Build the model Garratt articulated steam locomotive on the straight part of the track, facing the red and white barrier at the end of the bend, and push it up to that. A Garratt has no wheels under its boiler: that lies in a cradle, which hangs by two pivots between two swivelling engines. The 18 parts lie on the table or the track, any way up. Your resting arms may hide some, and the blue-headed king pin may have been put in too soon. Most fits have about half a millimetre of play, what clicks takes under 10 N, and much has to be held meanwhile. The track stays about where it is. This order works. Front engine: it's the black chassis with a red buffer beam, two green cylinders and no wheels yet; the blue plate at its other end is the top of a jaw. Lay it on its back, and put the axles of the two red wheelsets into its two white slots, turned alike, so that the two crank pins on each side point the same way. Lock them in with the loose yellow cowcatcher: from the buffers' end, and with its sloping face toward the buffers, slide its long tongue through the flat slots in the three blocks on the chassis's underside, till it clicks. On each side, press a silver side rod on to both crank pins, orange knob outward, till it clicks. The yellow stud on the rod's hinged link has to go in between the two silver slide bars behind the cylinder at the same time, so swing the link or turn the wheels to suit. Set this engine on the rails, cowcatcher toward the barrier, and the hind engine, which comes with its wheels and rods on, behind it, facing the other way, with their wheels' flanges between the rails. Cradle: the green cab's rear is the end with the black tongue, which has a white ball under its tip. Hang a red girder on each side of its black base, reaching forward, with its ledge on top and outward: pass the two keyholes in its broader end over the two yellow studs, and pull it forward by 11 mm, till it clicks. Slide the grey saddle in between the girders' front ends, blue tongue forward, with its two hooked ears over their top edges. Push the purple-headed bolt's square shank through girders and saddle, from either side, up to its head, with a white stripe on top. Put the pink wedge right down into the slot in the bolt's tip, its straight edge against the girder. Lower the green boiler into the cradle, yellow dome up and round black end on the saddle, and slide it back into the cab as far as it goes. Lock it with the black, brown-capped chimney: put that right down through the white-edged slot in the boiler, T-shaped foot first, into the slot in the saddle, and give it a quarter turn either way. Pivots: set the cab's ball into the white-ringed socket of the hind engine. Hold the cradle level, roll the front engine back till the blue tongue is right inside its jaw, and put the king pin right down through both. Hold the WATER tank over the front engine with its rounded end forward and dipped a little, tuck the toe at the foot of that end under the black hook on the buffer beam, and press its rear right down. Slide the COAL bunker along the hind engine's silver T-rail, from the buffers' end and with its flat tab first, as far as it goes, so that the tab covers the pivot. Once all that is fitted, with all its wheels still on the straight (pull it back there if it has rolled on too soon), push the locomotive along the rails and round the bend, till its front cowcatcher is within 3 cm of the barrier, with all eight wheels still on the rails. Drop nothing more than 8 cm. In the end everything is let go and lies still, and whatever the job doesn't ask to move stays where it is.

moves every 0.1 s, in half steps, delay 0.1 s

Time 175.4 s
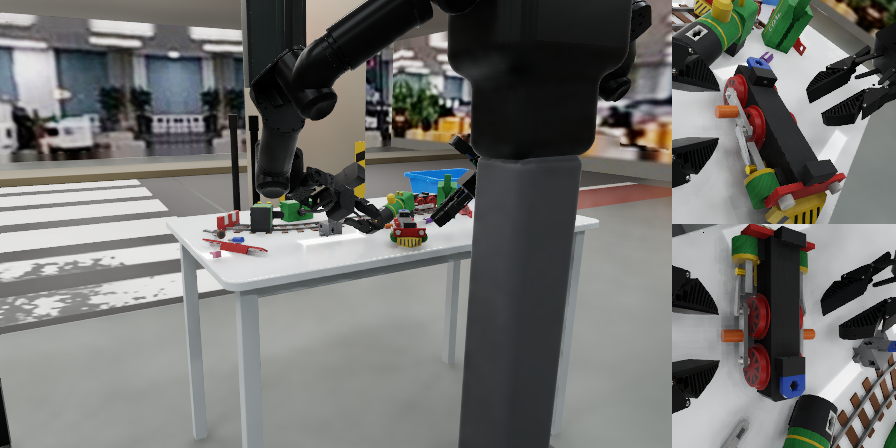C513 R566572575431573502503500600041e680480593 L529571570575548546500570428041e487488490

R511488499 L488488498
R511488499 L487488497
R507490501 L487490497
R504492501 L493492502
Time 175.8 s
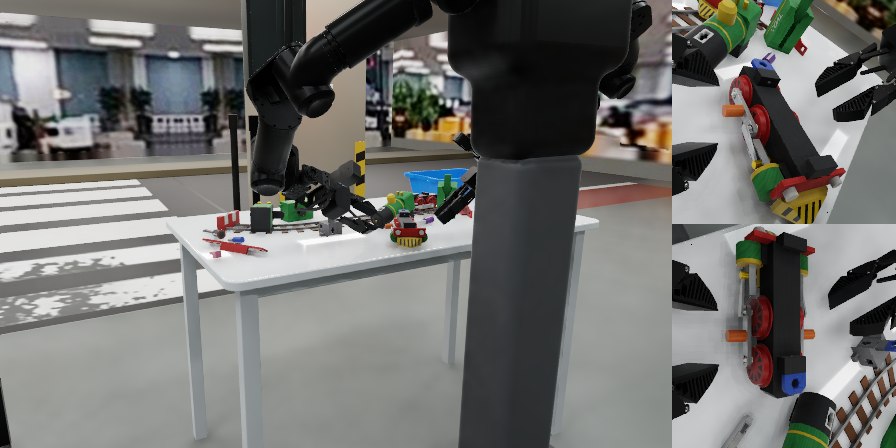C513 R568570575431573503504500600045e682478592 L527570569575548546499570429046e486487489

R503496500 L496492502
L496494505
L496494505
L499496504
